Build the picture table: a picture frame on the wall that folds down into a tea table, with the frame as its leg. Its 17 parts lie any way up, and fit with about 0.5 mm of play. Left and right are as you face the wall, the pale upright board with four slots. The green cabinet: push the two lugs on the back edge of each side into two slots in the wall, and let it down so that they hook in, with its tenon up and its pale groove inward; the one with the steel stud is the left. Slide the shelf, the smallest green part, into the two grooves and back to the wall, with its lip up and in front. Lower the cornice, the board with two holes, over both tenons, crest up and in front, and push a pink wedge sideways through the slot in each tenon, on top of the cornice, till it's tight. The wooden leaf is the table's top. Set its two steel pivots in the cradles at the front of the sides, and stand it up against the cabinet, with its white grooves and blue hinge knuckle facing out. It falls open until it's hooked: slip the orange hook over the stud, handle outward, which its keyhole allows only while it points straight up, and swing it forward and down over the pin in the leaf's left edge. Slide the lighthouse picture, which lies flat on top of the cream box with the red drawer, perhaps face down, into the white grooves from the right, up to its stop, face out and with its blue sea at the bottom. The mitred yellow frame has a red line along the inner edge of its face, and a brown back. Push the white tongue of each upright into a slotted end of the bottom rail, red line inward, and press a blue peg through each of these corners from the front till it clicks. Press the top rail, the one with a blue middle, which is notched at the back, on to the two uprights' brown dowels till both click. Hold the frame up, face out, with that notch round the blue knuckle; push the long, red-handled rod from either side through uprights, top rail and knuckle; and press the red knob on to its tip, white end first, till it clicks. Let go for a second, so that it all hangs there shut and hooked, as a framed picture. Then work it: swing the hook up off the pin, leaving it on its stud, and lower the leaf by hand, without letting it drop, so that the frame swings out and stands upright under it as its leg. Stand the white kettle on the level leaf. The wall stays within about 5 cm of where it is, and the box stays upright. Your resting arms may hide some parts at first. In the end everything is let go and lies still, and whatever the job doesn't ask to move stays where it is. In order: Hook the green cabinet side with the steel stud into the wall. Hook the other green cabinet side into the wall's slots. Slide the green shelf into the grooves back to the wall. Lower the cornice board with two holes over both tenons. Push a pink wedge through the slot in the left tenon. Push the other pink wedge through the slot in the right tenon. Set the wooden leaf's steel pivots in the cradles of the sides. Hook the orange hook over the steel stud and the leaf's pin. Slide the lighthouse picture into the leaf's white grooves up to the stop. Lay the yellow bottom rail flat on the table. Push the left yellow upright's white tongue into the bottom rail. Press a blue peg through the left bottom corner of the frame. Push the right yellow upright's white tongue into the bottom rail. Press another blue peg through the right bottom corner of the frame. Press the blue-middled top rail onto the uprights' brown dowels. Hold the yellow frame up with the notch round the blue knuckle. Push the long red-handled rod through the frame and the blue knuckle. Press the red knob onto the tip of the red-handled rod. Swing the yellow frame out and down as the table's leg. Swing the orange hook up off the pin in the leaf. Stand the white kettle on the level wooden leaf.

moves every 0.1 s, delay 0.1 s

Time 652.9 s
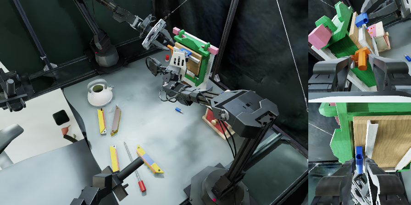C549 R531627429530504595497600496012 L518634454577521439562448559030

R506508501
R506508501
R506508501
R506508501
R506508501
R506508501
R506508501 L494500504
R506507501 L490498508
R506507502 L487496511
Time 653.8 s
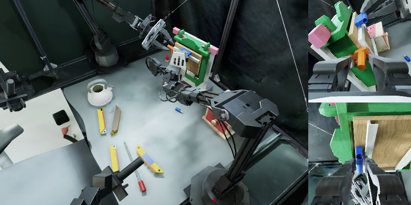C549 R531627429530504595497600496012 L516634454576522438563449559030

R506508501 L489497513
R506508501 L491497512
R506508501 L495498508
R506508501 L495499507
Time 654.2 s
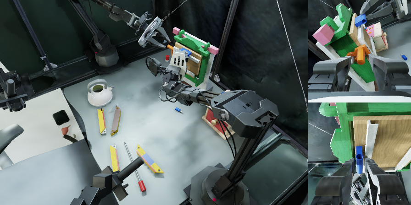C549 R531627429530504595497600496012 L513633457576521438562449559030

R506508501 L495500508
R506508501 L494500508
R506508501 L494500508
R506508501 L495500507
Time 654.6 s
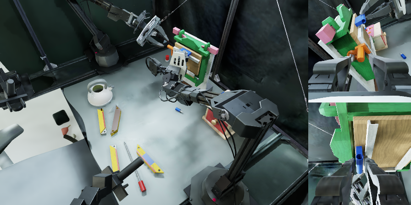C549 R531627429530504595497600496012 L511632458576521438562449559030

R506508501 L498501506
R506508501 L500501505
R507508501 L500501504
R506508501 L501501504
